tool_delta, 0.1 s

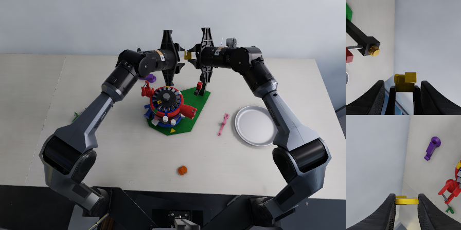R 64 535 469, -54 61 58, 5 71 -70, 24. L 23 529 456, 53 59 60, -3 -70 71, 38. Camera 871, 0 91 42, 100 0 0

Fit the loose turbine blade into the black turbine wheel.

R500500500500500500489 L502504480499501500501
